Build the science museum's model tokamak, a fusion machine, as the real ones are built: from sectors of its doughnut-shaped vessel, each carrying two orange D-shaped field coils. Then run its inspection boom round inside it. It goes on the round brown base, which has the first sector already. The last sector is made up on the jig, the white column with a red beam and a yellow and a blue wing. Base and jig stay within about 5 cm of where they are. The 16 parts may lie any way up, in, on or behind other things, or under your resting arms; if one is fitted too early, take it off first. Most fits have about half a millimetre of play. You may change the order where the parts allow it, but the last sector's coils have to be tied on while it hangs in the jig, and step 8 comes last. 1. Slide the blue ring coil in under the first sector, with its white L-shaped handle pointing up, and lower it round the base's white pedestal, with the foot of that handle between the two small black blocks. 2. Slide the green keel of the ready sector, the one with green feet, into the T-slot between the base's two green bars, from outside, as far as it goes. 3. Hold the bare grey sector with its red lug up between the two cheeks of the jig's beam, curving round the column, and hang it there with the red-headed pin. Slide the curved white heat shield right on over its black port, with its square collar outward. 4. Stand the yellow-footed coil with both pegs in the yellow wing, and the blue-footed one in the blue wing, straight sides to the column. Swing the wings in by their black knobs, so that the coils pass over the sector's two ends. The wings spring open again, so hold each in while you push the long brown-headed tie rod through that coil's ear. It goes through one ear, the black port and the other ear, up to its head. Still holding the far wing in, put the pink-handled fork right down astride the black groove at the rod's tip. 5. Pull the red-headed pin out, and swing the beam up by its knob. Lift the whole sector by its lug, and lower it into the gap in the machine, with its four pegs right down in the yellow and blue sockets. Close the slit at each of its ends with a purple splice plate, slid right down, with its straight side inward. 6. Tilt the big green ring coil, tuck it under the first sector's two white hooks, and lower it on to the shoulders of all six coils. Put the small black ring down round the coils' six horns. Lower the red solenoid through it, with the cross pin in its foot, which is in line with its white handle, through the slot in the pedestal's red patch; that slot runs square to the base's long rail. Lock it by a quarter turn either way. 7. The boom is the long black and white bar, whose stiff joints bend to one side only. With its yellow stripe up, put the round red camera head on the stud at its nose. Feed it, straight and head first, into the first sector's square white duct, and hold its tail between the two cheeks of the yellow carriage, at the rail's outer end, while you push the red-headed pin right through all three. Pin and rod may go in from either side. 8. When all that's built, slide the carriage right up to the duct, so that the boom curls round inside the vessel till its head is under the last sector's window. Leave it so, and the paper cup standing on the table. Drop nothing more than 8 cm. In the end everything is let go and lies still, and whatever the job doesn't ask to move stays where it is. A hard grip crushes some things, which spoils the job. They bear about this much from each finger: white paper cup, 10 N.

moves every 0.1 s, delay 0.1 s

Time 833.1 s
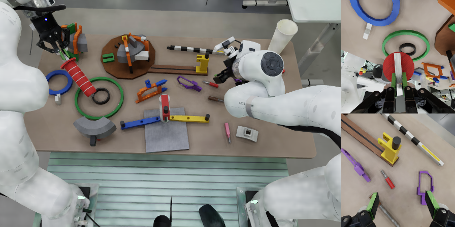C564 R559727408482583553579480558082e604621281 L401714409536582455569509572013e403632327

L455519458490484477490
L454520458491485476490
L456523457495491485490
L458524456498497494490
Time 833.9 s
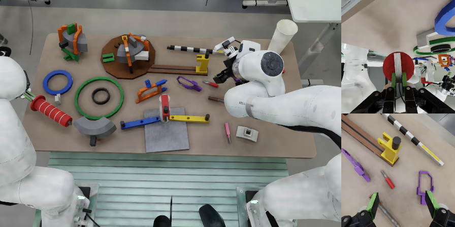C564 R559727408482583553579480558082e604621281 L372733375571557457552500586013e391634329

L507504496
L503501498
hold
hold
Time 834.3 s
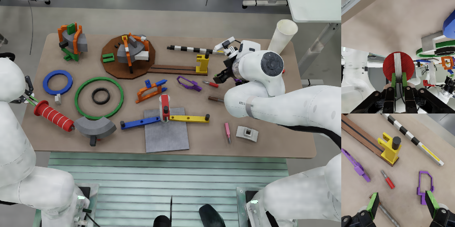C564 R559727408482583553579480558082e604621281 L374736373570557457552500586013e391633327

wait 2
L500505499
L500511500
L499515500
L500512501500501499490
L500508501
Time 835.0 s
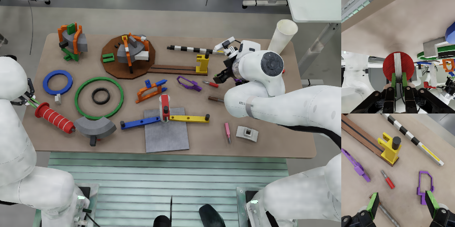C564 R559727408482583553579480558082e604621281 L374739372570557457552500585013e391634329

L500507501
L500507502
L501508501
L501508501
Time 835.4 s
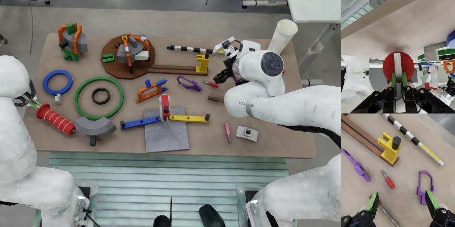C564 R559727408482583553579480558082e604621281 L374742372570556456553500585013e391635331

L500505501
L500502501
hold
hold
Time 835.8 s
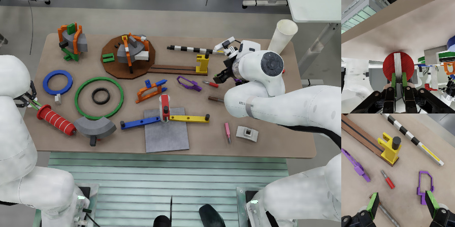C564 R559727408482583553579480558082e604621281 L374743372570556456553500585013e391636332

L500500501500500500525
L500500500500500500525
L500500500500500500525
L500501500500500500515
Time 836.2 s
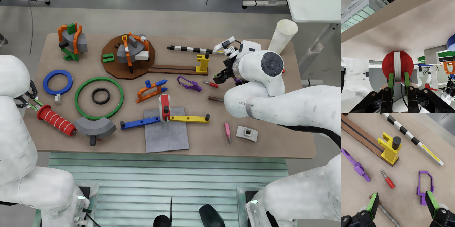C564 R559727408482583553579480558082e604621281 L374743372570556456553500585027e391636332

L500501500500500500506
hold
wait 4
L493494505
L486488509
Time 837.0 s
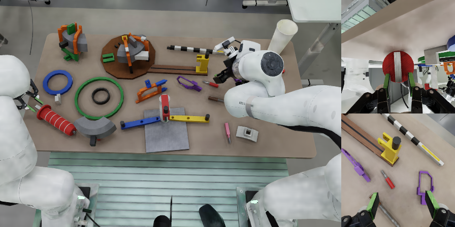C564 R559727408482583553579480558082e604621281 L373743372570556456553500585038e391636332

L481481515501497504500
L481480517501494508500
L501488514503486519500
L519497510504479528500
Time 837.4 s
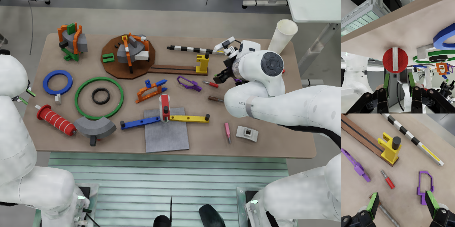C564 R559727408482583553579480558082e604621281 L366737379567564462546504589038e390634327

L533504505507477533509
L528503502506479531509
L514502502503486520506
L517503505503486521500
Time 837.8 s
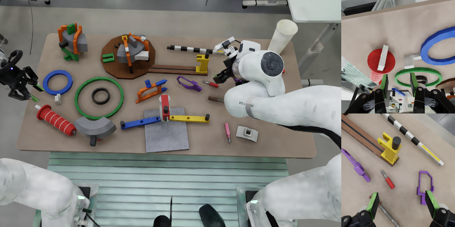C564 R559727408482583553579480558082e604621281 L376737383543589485514509599047e388624293

L517505508504480527500
L524501508506481529500
L519501501505483524500
L506502503502489516500
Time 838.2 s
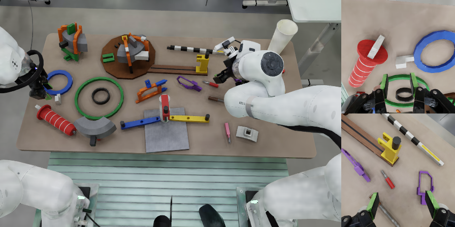C564 R559727408482583553579480558082e604621281 L384738385513599497487504599046e389624279

L506501504501493511500
L501499501501496504500
L498500500
L498500499
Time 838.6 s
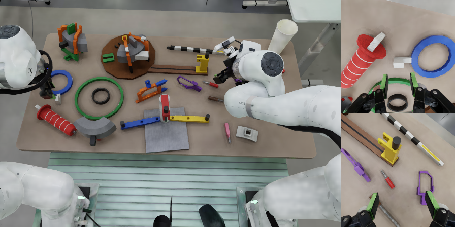C564 R559727408482583553579480558082e604621281 L386738387500600500477500597046e392624277

hold
hold
hold
L500512499
L500522499
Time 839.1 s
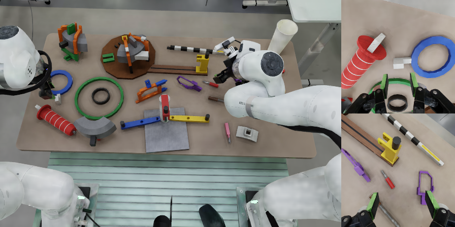C564 R559727408482583553579480558082e604621281 L386739386500600500477500597046e392624277

L500526500501501501500
L500514502
L500509501
L499510500
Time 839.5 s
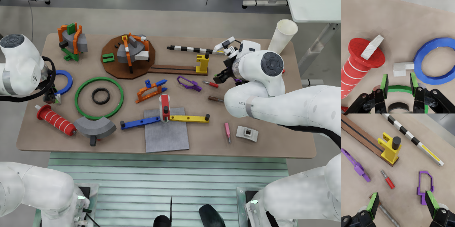C564 R559727408482583553579480558082e604621281 L386746386500600501478499598046e392623281

L499513501
L499510501
L499507501
L499505500
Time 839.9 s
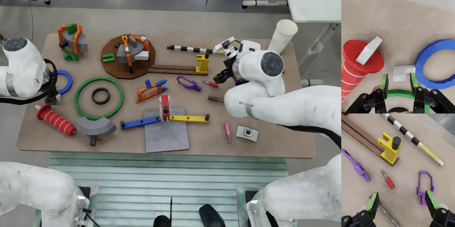C564 R559727408482583553579480558082e604621281 L386750386500600501478499598046e393623284

L499506501
L500507501
L500508501
L500506500
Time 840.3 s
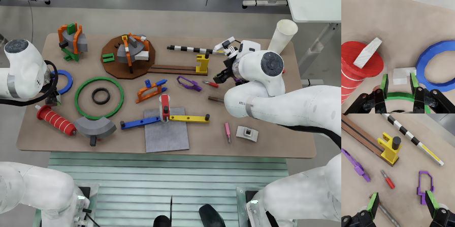C564 R559727408482583553579480558082e604621281 L386753386499600501478499598046e393623285

L500502501
hold
L500500501500500500460
L500500500500500500460
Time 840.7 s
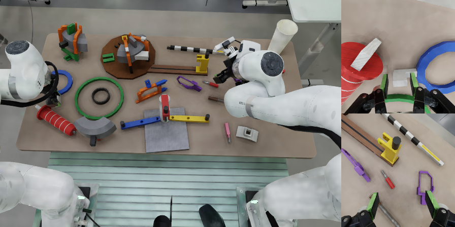C564 R559727408482583553579480558082e604621281 L386753386499600501478499598045e393623286

L500500500500500500460
L500500500500500500467
L500500500500500500472
L500500500500500500472
